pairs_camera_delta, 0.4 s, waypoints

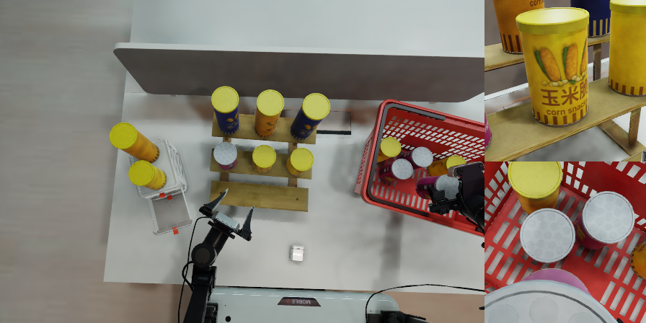R 544 68 799, -5 -37 93, 98 -21 -3, 67. L -12 119 880, 51 -83 23, 86 50 -10, 87. Camera 1079, -1 -19 -98

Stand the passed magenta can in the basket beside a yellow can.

R: position x=+76 y=-11 z=+135 rotation rx=-4.1 ry=+1.8 rz=+23.8 grip=-41 | L: position x=-51 y=-59 z=+23 rotation rx=+0.9 ry=-2.7 rz=-18.0 grip=+1
